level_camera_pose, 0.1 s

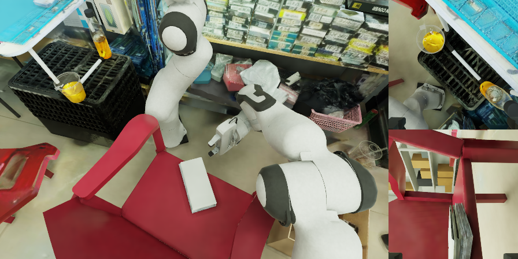R 73 722 381, -77 8 -64, 7 100 5, 78. L -393 299 706, 2 100 -1, -48 2 88, 78. Camera 997, 1 84 54, 100 -1 0
R518681345423508436507600505078 L402575426502600499452502588078

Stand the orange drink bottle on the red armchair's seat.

L408574440502600500462501593078
